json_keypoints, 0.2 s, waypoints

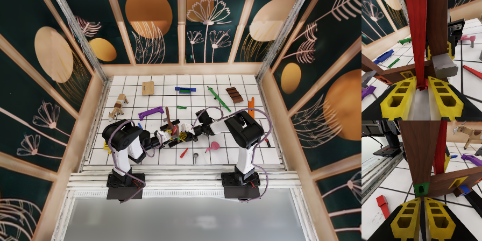R 232 9 44, -19 88 -43, 98 21 1, 5. L 246 65 60, 51 -82 -25, -85 -43 -30, 17. Camera -182 3 951, 51 1 -86, -1 -100 -1
{"right": {"points": [254.6, -97.4, 95.8, 219.9, 5.9, 43.9, 244.5, 11.2, 44.0]}, "left": {"points": [185.3, 164.3, 89.6, 230.6, 57.2, 54.5, 262.2, 73.4, 65.7]}}

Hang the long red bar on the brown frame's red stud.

{"right": {"points": [254.7, -97.6, 95.4, 219.9, 5.8, 43.9, 244.1, 11.1, 44.0]}, "left": {"points": [176.4, 179.2, 95.5, 216.4, 69.4, 59.6, 256.2, 89.4, 73.2]}}
